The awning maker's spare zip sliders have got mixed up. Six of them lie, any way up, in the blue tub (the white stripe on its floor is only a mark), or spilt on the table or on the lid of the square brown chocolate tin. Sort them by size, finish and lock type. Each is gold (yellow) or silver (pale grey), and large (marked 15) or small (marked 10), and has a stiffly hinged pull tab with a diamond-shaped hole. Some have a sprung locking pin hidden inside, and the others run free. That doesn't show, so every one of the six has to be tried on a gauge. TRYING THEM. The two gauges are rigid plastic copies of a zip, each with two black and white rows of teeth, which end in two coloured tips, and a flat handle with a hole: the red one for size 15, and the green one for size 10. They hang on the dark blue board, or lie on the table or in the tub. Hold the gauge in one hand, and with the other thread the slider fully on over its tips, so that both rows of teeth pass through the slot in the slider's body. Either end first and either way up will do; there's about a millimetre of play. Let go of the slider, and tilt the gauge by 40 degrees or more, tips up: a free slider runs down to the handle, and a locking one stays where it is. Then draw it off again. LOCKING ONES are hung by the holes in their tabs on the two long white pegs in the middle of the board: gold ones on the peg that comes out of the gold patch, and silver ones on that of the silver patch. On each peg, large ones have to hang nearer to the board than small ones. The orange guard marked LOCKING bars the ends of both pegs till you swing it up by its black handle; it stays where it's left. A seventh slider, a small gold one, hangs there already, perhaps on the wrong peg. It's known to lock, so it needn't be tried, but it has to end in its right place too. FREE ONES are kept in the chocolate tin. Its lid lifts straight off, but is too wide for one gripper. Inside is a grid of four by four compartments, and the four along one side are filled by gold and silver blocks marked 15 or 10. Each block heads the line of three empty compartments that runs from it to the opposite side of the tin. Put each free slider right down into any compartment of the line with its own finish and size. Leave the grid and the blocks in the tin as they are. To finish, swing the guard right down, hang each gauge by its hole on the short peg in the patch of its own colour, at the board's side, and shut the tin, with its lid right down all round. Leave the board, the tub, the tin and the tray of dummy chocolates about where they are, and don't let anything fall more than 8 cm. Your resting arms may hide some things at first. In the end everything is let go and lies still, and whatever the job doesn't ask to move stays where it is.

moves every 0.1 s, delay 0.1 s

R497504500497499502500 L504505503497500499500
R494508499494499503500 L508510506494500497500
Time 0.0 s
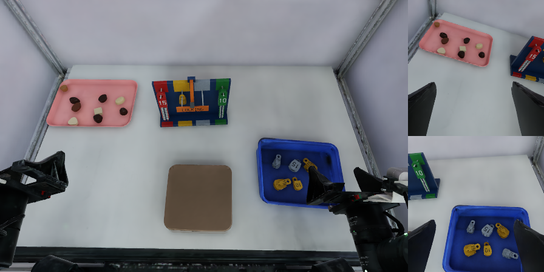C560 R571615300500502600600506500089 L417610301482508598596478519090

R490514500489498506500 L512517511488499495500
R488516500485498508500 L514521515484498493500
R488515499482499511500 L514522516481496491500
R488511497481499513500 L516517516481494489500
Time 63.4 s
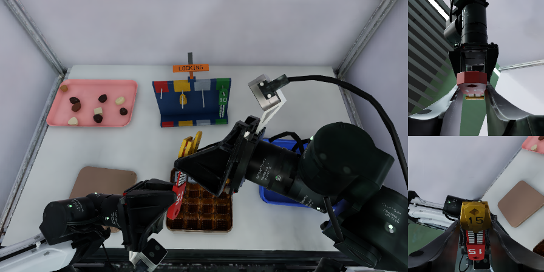C560 R495582290412507546537569562031 L493595276592465485537569563025

R498506495 L499499502
R498506496 L499499502
R497506496499497499515 L499499502
R497506496499497499515 L499499502
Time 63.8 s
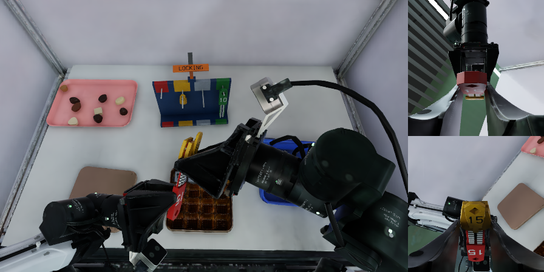C560 R495582290412505548537569562032 L493594276592465484537569563025

R497507495499497498512 L499500502
R497509496498497497500 L501502502
R496510496498497497500 L501503501
R497509497498497497500 L501503501
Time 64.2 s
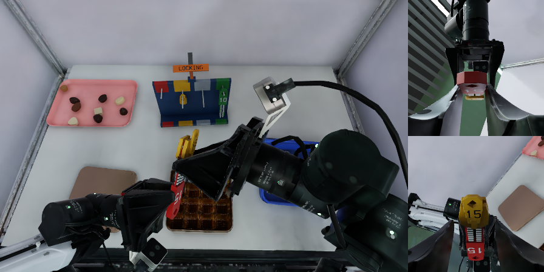C560 R495581290412503548537569562045 L493594276592463485537568564025

R497509497498497497500 L501503501
R497507497498498498500 L501503501
R498507498498498498500 L501503501
R498506499 L501503501
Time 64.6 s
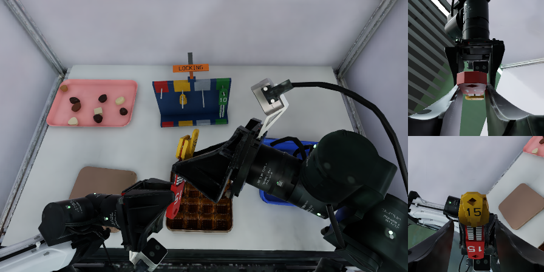C560 R495582289412504546536569563045 L493594276592463485537568564025

R499505500 L501503501
R499503501 L501503501
L501503501
L501502500
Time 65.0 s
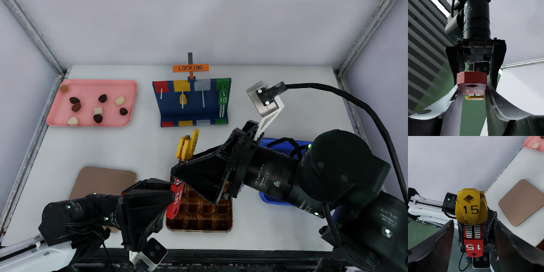C560 R494583289411507545537569562045 L493594276592464485537568563025

R501498501 L501502500
R501498501
R501498501
R501498501
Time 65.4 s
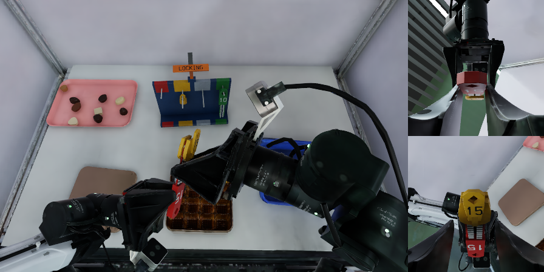C560 R494584289411507545537569562045 L493594276592464486536569563025

R501498501
hold
R502495504
R503491507
R505488510
R505485510
R504482506
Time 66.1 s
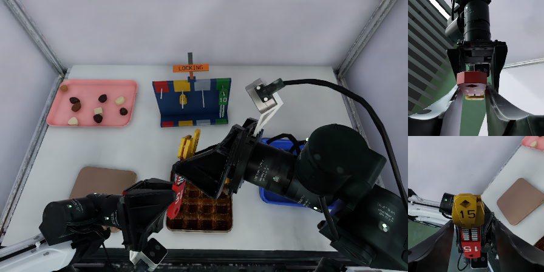C560 R495584291411508545537570561045 L493594276592464486536569563025

R504483504502500502500
R503486502
R502489501
R502489501502500501460
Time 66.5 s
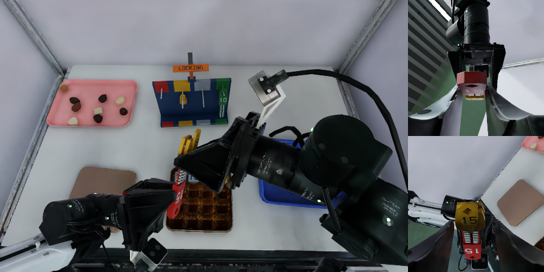C560 R495582292411508545537570561045 L493594276592464486536569563025

R502488501502501502460
R502489502502501501468 L499498499
R502490503502502501471 L498497498
R502491503502502502471 L498497498
